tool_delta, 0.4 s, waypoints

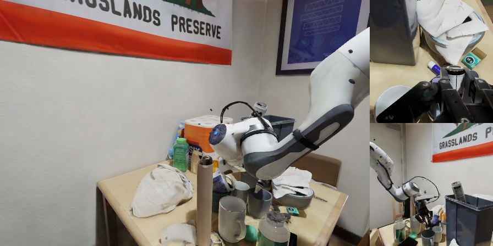R 314 361 648, 64 65 42, 55 0 -83, 25. Camera 511, 0 21 98, 100 -1 0

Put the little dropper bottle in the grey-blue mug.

R474498524500499500475
